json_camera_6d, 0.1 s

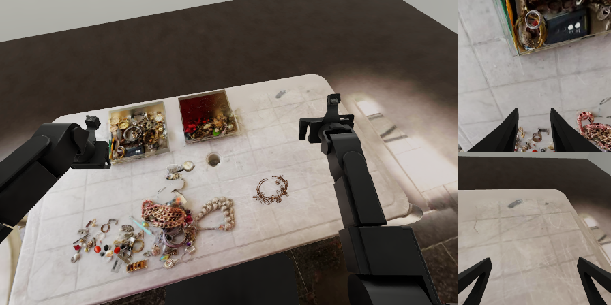R 282 -102 639, 7 -50 86, 99 -6 -11, 99. L -376 37 600, -6 43 90, 100 0 7, 36. Base. Camera 650, 1 -50 -87
{"right": {"position": [0.282, -0.102, 0.639], "rotation": [-0.113, -0.863, -0.492, 0.991, -0.064, -0.115], "gripper": 0.099}, "left": {"position": [-0.376, 0.037, 0.600], "rotation": [-0.029, -0.902, 0.430, 0.998, -0.002, 0.065], "gripper": 0.036}, "base": [0.000, 0.000, 0.000]}

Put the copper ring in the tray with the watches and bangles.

{"right": {"position": [0.282, -0.102, 0.639], "rotation": [-0.112, -0.863, -0.492, 0.991, -0.064, -0.114], "gripper": 0.099}, "left": {"position": [-0.369, 0.069, 0.586], "rotation": [-0.048, -0.890, 0.454, 0.998, -0.031, 0.045], "gripper": 0.036}, "base": [0.000, 0.000, -0.001]}
